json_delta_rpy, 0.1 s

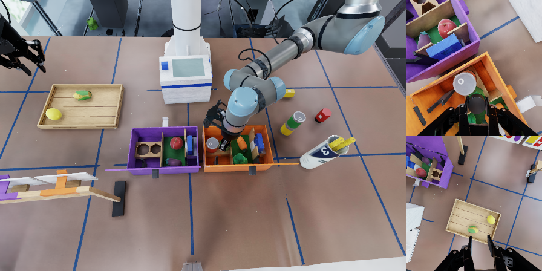R 349 -508 296, 1 0 -100, 32 -95 1, 40. L 549 144 65, 0 -1 -100, -85 52 -1, 42. Camera 850 -8 793, -43 7 -90, 7 100 5

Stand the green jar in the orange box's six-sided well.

{"left": {"position": {"x": -0.4, "y": 0.0, "z": 0.2}, "grip": 0.02}}
